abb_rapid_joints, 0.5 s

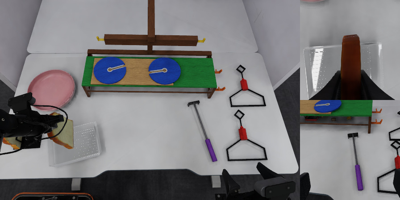R joints -1 -2 -29 12 67 -7, 96 -266 243, 84 18 -51, 17 -98 -7, 100. L joints 17 68 -49 -17 59 8, 252 316 197, 34 -16 -93, 19 -95 23, 16. Camera 13 6 849, 45 -2 -89, -1 -100 2
T_ROB_R: MoveAbsJ [-0.6,-1.6,-29.1,11.7,66.7,-7.1], vmax, fine, tool0;
T_ROB_R: g_MoveTo 99.8;
T_ROB_L: MoveAbsJ [16.9,68.4,-49.4,-16.9,59.3,8.0], vmax, fine, tool0;
T_ROB_L: g_MoveTo 16.1;

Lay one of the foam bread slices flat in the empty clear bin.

T_ROB_L: MoveAbsJ [0.8,63.6,-40.8,-18.7,49.0,-9.9], vmax, fine, tool0;
T_ROB_L: g_MoveTo 15.2;
